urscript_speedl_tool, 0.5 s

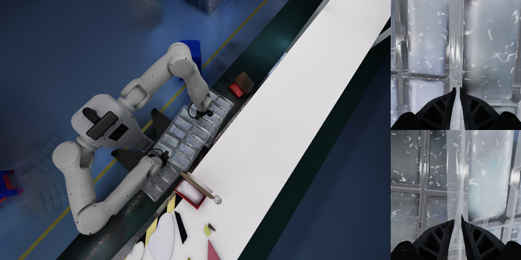R -200 1096 95, 19 96 23, 51 -29 81, 13. L 50 1091 419, 1 100 3, -54 3 -84, 10. Camera 1224, 0 96 27, 100 0 0

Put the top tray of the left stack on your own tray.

speedl(in_tool([0.014, -0.056, -0.018, 0.00, -0.02, 0.03]), a=5) # right
rq_move(255) # right
speedl(in_tool([-0.003, 0.060, -0.002, -0.01, 0.01, 0.02]), a=5) # left
rq_move(255) # left
